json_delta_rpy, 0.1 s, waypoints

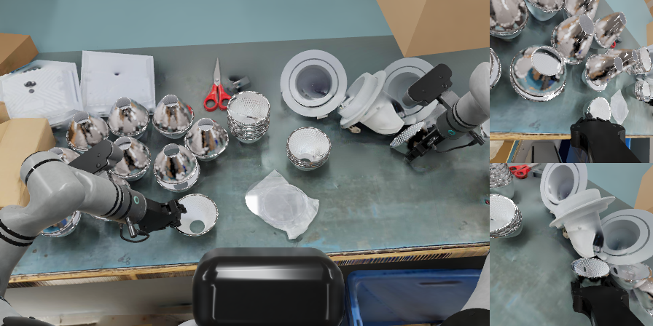R 506 -381 29, 30 5 -95, 62 -77 15, 54. L 322 141 54, 24 -39 -89, 31 -84 45, 2. Camera -82 12 879, 55 -1 -84, -2 -100 0

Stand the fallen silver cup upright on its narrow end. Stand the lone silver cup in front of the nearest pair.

{"right": {"position": {"x": -0.3, "y": 0.1, "z": -0.6}, "rotation": {"roll": 0.1, "pitch": -0.1, "yaw": 0.0}, "grip": 0.70}, "left": {"position": {"x": 0.2, "y": 0.4, "z": 0.1}, "rotation": {"roll": 0.1, "pitch": -0.1, "yaw": -0.1}, "grip": 0.00}}
